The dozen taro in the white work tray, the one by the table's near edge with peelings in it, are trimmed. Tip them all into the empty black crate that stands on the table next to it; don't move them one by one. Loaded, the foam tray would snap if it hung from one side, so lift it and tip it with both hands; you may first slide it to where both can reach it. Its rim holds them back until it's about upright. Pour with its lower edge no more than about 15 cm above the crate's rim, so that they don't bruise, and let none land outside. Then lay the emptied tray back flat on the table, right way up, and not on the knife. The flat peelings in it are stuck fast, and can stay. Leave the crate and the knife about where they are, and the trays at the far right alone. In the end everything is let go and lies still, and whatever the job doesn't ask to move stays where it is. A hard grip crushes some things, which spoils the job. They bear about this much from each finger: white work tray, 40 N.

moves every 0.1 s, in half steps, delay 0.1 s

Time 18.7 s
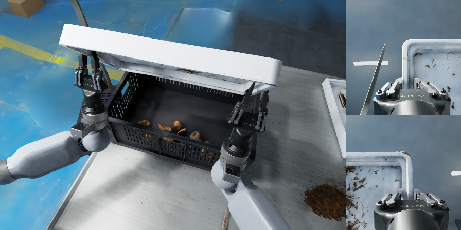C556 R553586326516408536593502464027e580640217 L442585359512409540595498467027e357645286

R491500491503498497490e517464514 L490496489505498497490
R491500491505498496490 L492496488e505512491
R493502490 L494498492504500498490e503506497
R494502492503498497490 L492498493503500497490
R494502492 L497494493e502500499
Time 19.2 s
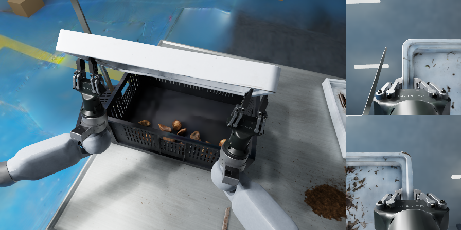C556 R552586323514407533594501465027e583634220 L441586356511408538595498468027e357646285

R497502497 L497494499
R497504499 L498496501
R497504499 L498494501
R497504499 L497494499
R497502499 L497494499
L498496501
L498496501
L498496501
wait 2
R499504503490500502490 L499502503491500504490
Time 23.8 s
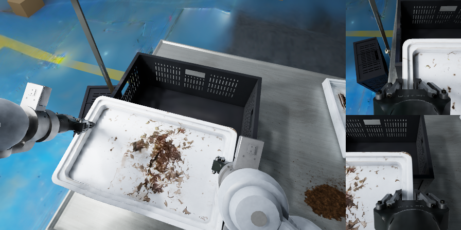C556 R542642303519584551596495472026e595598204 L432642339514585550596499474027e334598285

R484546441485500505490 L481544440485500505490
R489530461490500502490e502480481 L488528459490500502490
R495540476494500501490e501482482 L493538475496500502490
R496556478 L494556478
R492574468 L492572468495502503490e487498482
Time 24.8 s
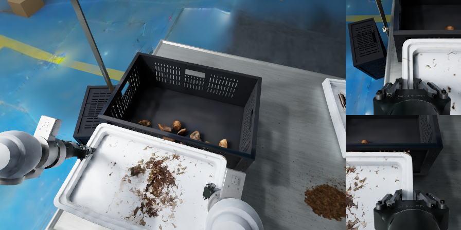C556 R539668292518587546596495473026e595600198 L429668328513589544596499474027e330598280

R500554491495500503490 L498552490
R502564499 L501564497
R501582493 L498580492
R499554494 L497552493
R499554494 L497552493
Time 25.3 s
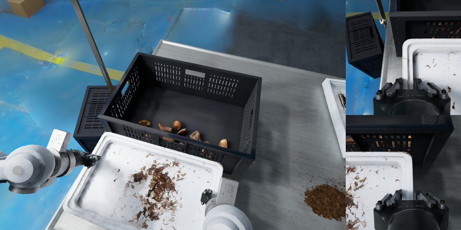C556 R538682291516588544596495474026e595603199 L429682327512589543596499473027e331601281

R501564502 L499564498
R499582494 L497580493
R499554494 L497552495
R500548496 L497546495
R503548501 L499546498
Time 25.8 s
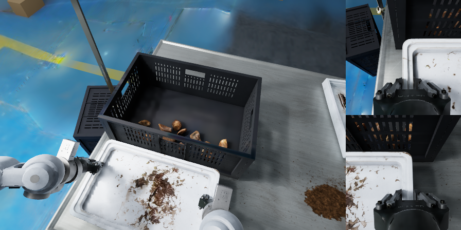C556 R539695291517588545596495474026e594607201 L429695328513589544596499473027e333605283

R500552496 L497552493
R501542497496502502490 L498540496496500502490e504524500
R501534497 L497532497e504522498
R501526502e497520503 L497526499
R501518502e496518502 L499518498
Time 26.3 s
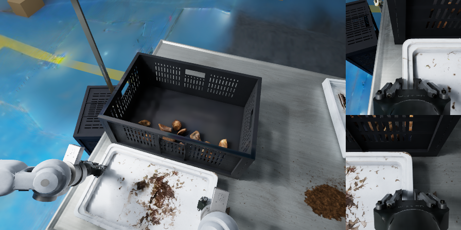C556 R538704291516589544596496473026e594610203 L429705327512590542596500473027e334609284

R503514501 L499516498
R503512501 L499514498
R500514500 L499514498
R500514500 L497514499
R501514502 L499514498
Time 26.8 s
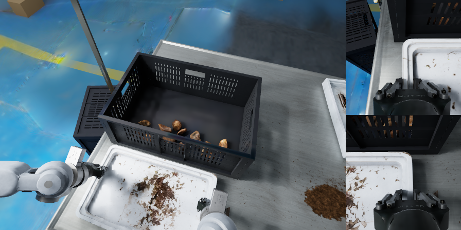C556 R538707291516589544596496473026e593612203 L429708327512590542596500473027e335610284

R501514502 L498514496
R502510499 L498510496
R502506499 L499506498
hold
hold
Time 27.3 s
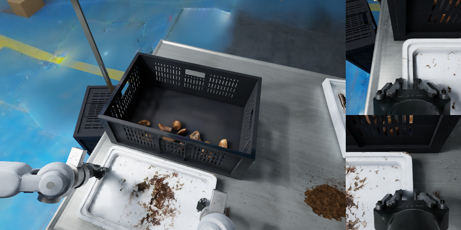C556 R539709291516589543596496473026e593613203 L429709327512590542596500473027e335611285

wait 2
R500502500499500498524 L499502498498500501524
R500500500499500498524 L499500498500500500524
R501500502500500500522 L498500501500500500521
R503500501500500500507 L496498502500498500507
R504500498
hold
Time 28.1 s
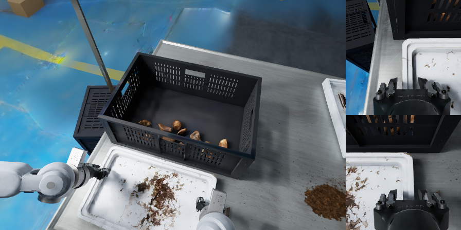C556 R538709291516589543596496473049e593613204 L429710327512590542596499473049e335611285

hold
hold
R500466500500500500540 L500464500500500500540
R500430500500500500540 L500430500500500500540
R507396506503500501540 L496400506502502499540
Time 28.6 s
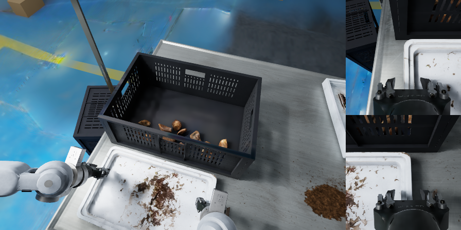C556 R539703290517589542596495473078e594611202 L428703327511590541597500474079e334609283

R516386501503500501523 L487390506502502499523
R514424502504500498512 L493430508502502499512
R503470505e500500487 L503474503
R496498500e498508496 L501500497
hold
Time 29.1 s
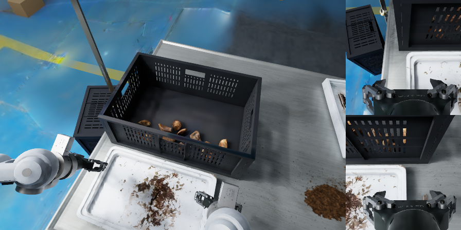C556 R541689290517589543596495472101e595606197 L426689328512590542596500473101e330603279

hold
hold
hold
hold
hold
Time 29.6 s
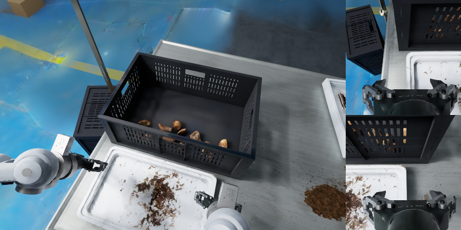C556 R541689290517589543596495472101e594606196 L426689328512590542596500473101e330603279

hold
hold
hold
hold
hold
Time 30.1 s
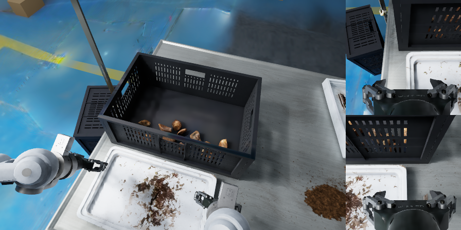C556 R541689290517589543596495473101e594606196 L426689328512590542596500473101e330603279

hold
hold
hold
hold
hold
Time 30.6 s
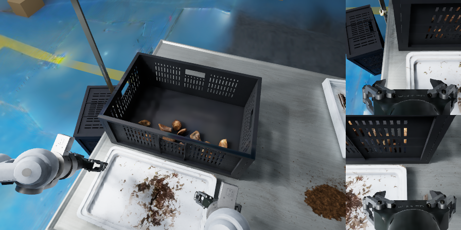C556 R541689290517589543596495473101e594606196 L426689328512590542596500473101e330603279

done
